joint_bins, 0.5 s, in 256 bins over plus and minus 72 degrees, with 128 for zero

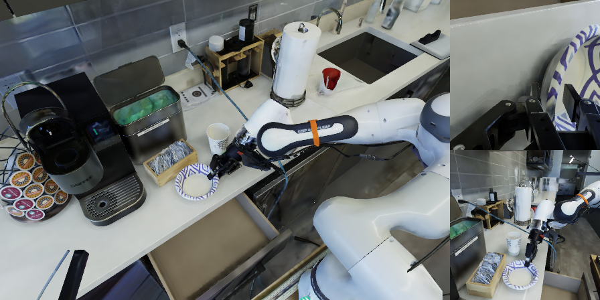R joints -91 68 73 -141 -41 145 18, 472 88 226, 6 70 -72, 7 71 70, 31. Camera 5 335 1021, 54 -34 -77, -53 -85 0

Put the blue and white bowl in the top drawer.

130 128 125 128 128 131 127 63
